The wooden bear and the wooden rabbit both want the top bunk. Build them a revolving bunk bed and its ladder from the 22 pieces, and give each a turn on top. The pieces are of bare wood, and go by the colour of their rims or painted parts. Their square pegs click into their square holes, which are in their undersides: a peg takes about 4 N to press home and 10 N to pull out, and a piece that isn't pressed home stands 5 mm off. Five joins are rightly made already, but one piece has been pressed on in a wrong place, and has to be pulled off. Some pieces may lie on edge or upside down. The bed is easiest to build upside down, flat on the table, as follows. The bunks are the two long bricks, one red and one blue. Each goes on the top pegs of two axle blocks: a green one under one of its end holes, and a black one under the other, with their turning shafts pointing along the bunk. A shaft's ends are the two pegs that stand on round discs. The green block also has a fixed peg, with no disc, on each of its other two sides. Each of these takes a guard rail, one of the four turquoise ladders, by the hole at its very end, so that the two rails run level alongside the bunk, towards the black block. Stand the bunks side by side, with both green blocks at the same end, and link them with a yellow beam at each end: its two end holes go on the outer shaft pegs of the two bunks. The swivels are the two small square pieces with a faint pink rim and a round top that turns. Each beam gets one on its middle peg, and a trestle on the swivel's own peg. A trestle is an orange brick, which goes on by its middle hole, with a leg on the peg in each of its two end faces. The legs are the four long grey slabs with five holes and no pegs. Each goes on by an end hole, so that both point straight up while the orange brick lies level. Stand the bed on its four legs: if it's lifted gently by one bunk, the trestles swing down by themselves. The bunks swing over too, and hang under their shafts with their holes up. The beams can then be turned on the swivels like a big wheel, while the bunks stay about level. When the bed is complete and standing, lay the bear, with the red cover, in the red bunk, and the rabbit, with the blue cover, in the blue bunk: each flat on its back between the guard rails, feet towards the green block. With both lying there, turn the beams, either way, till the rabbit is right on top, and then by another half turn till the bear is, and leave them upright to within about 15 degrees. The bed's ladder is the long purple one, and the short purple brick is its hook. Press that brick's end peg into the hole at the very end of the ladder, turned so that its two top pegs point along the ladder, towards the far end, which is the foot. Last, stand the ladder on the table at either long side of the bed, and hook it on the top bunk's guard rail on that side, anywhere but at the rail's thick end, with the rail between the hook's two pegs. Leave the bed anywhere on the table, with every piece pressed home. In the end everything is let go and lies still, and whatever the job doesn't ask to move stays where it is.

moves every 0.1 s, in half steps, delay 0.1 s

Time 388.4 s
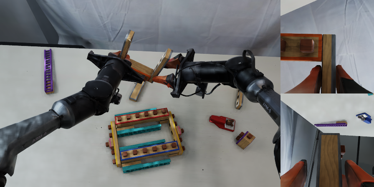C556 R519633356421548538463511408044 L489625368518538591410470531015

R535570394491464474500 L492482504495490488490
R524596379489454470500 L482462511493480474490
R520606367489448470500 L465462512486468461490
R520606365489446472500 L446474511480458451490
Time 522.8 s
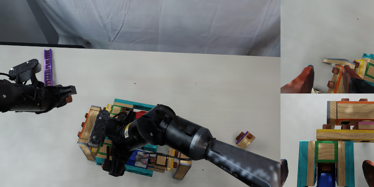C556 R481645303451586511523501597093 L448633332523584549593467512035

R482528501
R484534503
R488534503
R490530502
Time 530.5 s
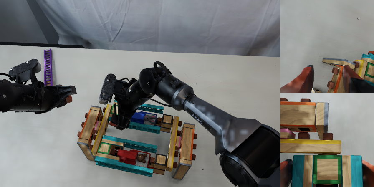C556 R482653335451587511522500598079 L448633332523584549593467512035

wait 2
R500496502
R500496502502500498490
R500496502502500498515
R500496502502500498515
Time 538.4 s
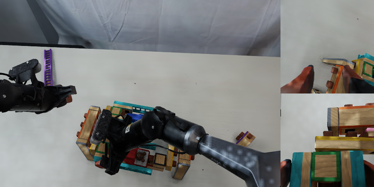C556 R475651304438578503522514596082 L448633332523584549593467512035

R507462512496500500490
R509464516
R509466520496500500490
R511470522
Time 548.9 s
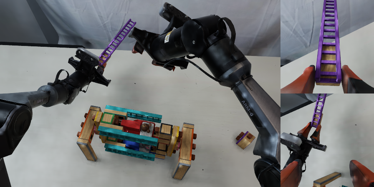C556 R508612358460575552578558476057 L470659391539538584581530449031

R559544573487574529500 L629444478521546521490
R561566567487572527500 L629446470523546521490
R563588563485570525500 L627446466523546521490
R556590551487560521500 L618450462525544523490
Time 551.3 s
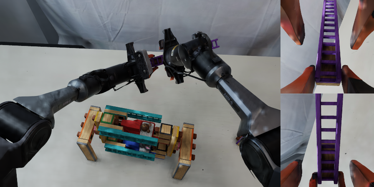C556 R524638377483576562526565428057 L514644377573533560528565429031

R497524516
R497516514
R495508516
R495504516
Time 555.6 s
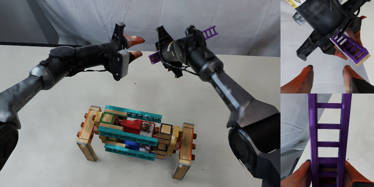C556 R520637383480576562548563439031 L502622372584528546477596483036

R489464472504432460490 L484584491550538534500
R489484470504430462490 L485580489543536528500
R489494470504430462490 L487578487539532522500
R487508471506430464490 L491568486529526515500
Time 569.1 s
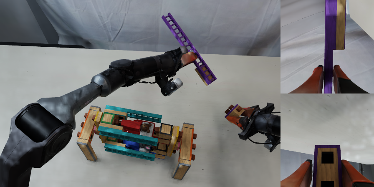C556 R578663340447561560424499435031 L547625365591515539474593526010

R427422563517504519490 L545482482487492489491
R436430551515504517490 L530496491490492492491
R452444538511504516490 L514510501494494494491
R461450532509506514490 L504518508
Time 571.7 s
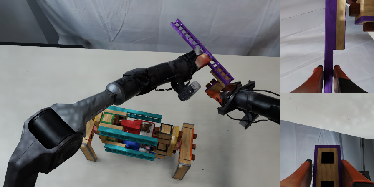C556 R563649351442548566424495436031 L552626363590511542479596519010

L500508494
L502508494
L502508494
L500510494
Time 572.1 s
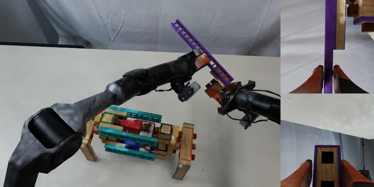C556 R563649351442548566424495436031 L552626363590511542479596519010

L500510496
L500508498
L500504498
L500504498
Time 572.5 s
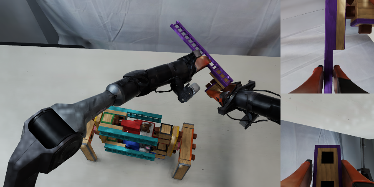C556 R563649351442548566424495436031 L552627362590512542479596519010

L500506498
L500504498
hold
hold
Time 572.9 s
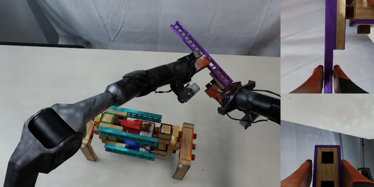C556 R563649351442548566424495436031 L552628362590512542479596519010

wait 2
L500502500
L498502500
hold
L498502504
L498502506
L498500506
L496500508
L496502506
L498502506
L498502504
L498504504
L498504504
L498502504
L498504504
L498502504
L498502504
L500502502
L500502502
hold
L498502504
L500502504
L500502506
L498500506
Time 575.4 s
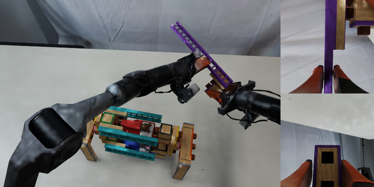C556 R563649351442548566424495436031 L553628362590512541479596519010

L494500506
L494500506
L494500506
L496502506
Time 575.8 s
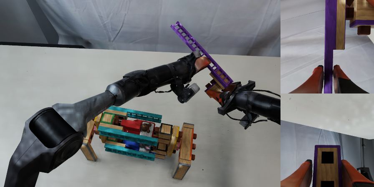C556 R563649351442548566424495436031 L553628362590512541479596519010

L496502504
L496504504
L498504502
hold
hold
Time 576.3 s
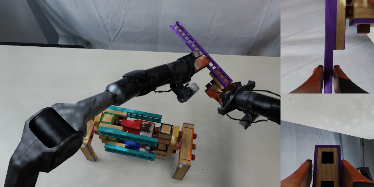C556 R563650351442548566423495436031 L552628363590512541479596519010

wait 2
L498508502
R500496500 L496516504500498502491
R498492500502500502490 L490536510500494508491
R498490502 L487556515499492512491
R498484504506498502490 L485580521497490520491
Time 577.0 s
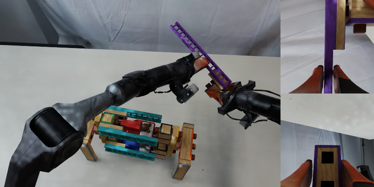C556 R563650352442548566423495436031 L552629363590512542479596520010

R496478506506498502490 L481608527495486528491
R496474506508498504490 L477622531491486530491
R494468508510498504490 L476634533489484531491
R492466506510496504490 L475624529491486530491
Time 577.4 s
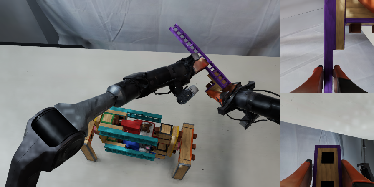C556 R563651352442548566423494436031 L552631363590513543478596519010

R492464506510496504490 L477618527495488532491
R492460506512496505490 L475620527496488534491
R492456506512496505490 L475624527496486538491
R490456506512496505490 L473624529494486536491
R490456506512496505490 L473624529494486534491
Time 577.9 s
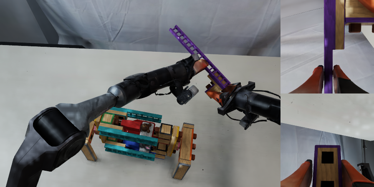C556 R563651352442549566423494437031 L552632364589513543477596519010

R492472500508496504490 L484548509497496514491
R494490496502498502490 L498472490502504494491
R494492496 L498470490500504492491
R494494494 L498470490500504494491
R496494496 L500472490502504494491
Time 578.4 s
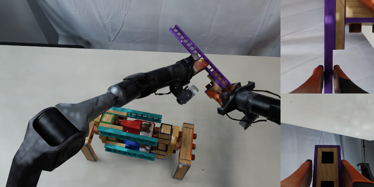C556 R563651352442548565423494436031 L552632364590513543478596518010

R496494496 L500476490
R498496494 L502478490
R498496494 L502478490
R498496494 L502478490
R498498496 L502478490
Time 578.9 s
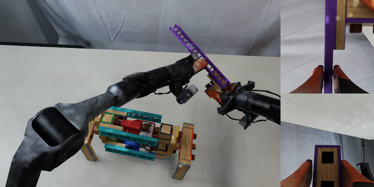C556 R563650352442548566423494436031 L552631364590512542478596519010

R498500496 L502482492
L502484494
L502486494
L502486496
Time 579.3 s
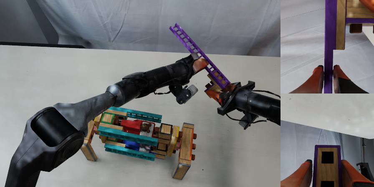C556 R562650351441547566423494436031 L552630363590512542479596519010

L502486496
L502488496
L502490496
L502490498
L502490498
L500494500500500500491
R500502500 L500498500
L500500500502500500515
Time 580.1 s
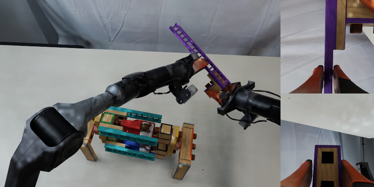C556 R562650351441547566423494436031 L552630363590512542479596519010

L500498500502500500515
L500500502502498502511
L498510506
L498512506
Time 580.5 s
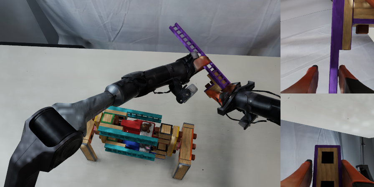C556 R562650351441547566424494436031 L552628362591510541481596520024

L498512506
L482510499
L465508490
L455480482498498504500
L453454476496502502500
R510468504504498498490 L454440454476502499533
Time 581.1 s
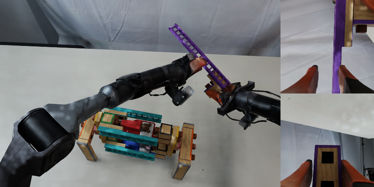C556 R562650351441547566424494436031 L547625359591510541481596520024

R520436507510494496490 L457448432456502498533
R539400510525486477490 L454474414438498499519
R549376510538478462490 L451494404430494501500
R550384504544472450490 L441516401426490501500
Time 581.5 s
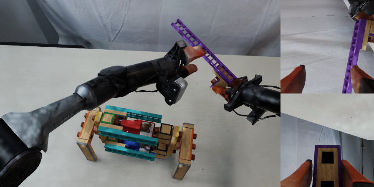C556 R567642353443548567426504433031 L540610346592512537488599498056

R548400500543470444490 L433526399424486502500
R544416496543470438490 L432534409428484499500
R544424494541470436490 L432538419434482499500
R544430492541470436490 L441540439446482503500
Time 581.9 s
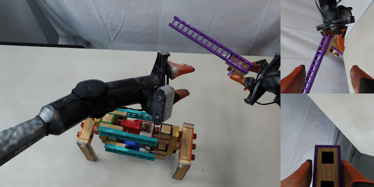C556 R576628354447550569443540428031 L530607327592522534493591459057

R544432490541470436490 L450542454456484504500
R541436488539470434490 L463540472466486504500
R541436488539470432490 L471540481474486505500
R539438486537470432490 L486540499484488507500
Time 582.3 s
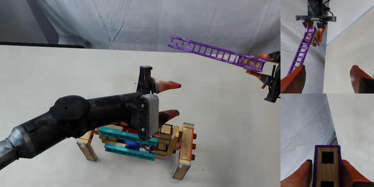C556 R584619353454553571475569432031 L522609316591527532499578438057

R539438486535470430490 L501538512490490508500
R535438482535470430490 L503534518496492508500
R531438481533468430490 L501534518498494508500
R525440477533468430490 L501532520498494508500
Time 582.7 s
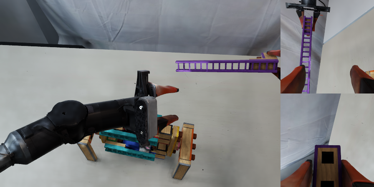C556 R591611351463556574518583447031 L522609314590528532500575434057

R523440475531468428490 L501534518498494508500
R517442471531466428490 L499534518498494508500
R513442471529466429490 L499534518498494510500
R505444470529466429490 L499528516500494508500
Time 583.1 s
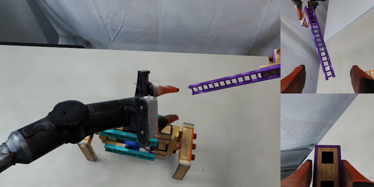C556 R594605347469557576552577463031 L522610315590529533500575433057

R499444468529464431490 L498520510500496506500
R492448464529462431490 L498512504
R486450463529462431490 L500504500
R478454463527462431490
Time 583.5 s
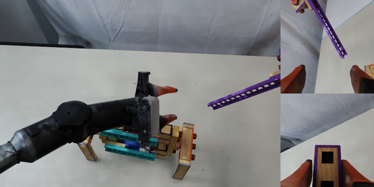C556 R593597341475556579585551490031 L522613317588531535500574433057

R472462461525460433490
R464470460525458433490
R456476458525458435490
R448480458527456435490
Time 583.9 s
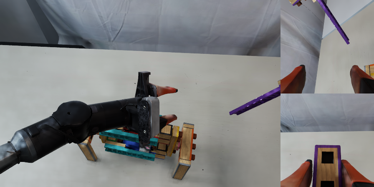C556 R590593336477554581597522513031 L522613317588531535500575433057

R444484461527456437490
R442490463525456437490
R440492467525456437490
R437498471527454437490
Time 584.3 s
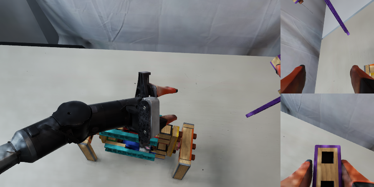C556 R580592329475553581591486538031 L522613317588532535499575434057

R437504473527454437490
R435516475525454439490
R431524477523454439490
R421536482521450441490
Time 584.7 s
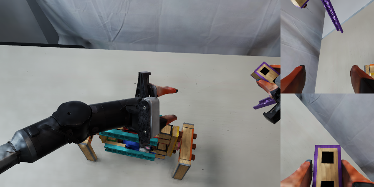C556 R568595324469553579567453558031 L522613317588532535499575434057

R413544486519448443490
R399554489518448449490
R389558491516450455490
R398548493514458465490
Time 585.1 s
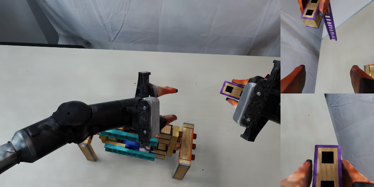C556 R549608320460559570523433570031 L522613317588532535499575434057

R410536494515466475490
R428522499511478487490
R442518501510484492490
R466506506506492498490
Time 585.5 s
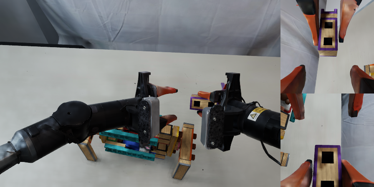C556 R535614317454561565502428569031 L522613317588532535499575434057

R484498509
R496494510
R498492510
R498492510
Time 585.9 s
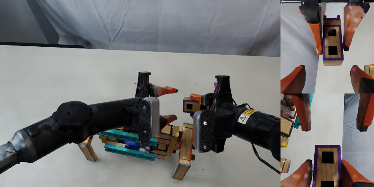C556 R533615317454561564500428569031 L522613317588532535499575433057

R498492508
R498492506
R498494504
R498496504
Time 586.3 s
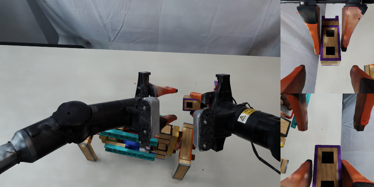C556 R533614318454560565501427568031 L522613317588532535499575433057

R500496502
R500496500
R498496500
R498496500
R500496500
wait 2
L514508507498500500500
L527516513
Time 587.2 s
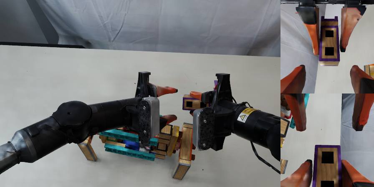C556 R533614318454560565501427568031 L522614317588532534499574433057

L533516514498500500500
L527506513
L523498511
L521496511
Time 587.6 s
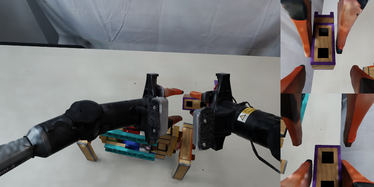C556 R533614318454560565501427568031 L526618319588534534498573432057

L518496509
L518496509
L516494507
L514494507
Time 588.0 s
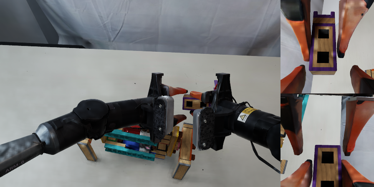C556 R533614318454560565501427568031 L529619320588534534498573432057

L512494507
L508492506
L506492504
L504490502
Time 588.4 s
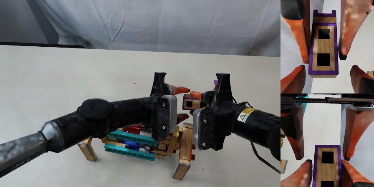C556 R533614318454560565501427568031 L530620321588534534498573432057

L502488500
L502488500500500498460
L502488500500500498460
L500490500500500498460
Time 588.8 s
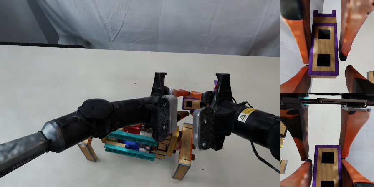C556 R533614318454560565501427568031 L530619321587534535499573432037

L502494496502502498470
L502494496502502498470
L502494496502502498470
L502496496
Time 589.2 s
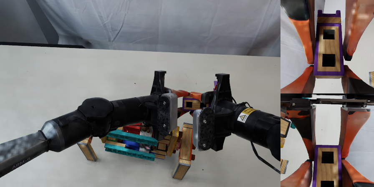C556 R533614318454560565500427568031 L530619322587533535499573432031

L502496496
L502496496
L502498496
L502498494
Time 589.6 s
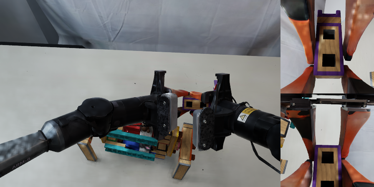C556 R533614318454560565500427568031 L530619322587533535499574432031

L502498496
L502498496
L500498496
L500498496
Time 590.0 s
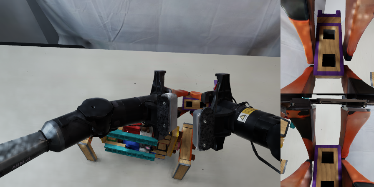C556 R533614318454560565500427568031 L530619322587533535500574432031

L502498496
L502498496
L500498496
L500498496
L502498496
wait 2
R500500498 L500500500
R502502498502500500490 L496502506
L498500504
R500500498 L500500502
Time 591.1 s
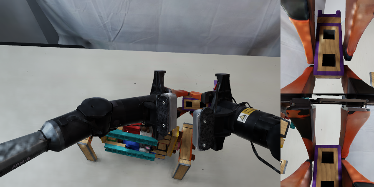C556 R533614318454560565501427568031 L530619322588533535499574432031

R500500500502500500515 L498500504
R500500500502500500515 L498500504
R502500502502500498512 L498500504
R502506498 L495502512500494502490
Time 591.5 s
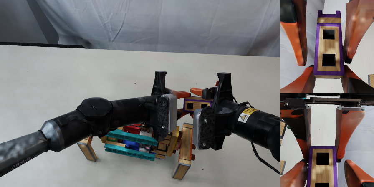C556 R533613318454559566503426567044 L531618320589532532498573432031

R502508498 L495504514500494502490
R500506498 L495502514500494502490
R500506498 L495502512500494502490
R511494485 L495502512500494502490
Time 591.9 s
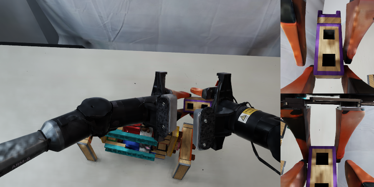C556 R533613318454559566502426567044 L531618320589532532498573432031

R521482475 L497500512
R536454454494504502500 L498500508
R545430442492508508500 L500498506
R546410458485526523512 L479490523500488496490
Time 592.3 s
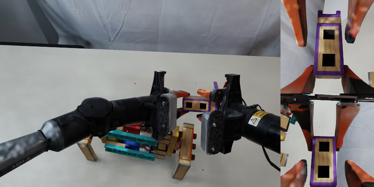C556 R539607314456559567503426567044 L530619321588533534499573432031

R541404478478542535512 L460482540498478494490
R532408505470554545507 L427476559494464490490
R529418523468558548500 L401476573489454488490
R486472535473520523500 L385484571487452487490
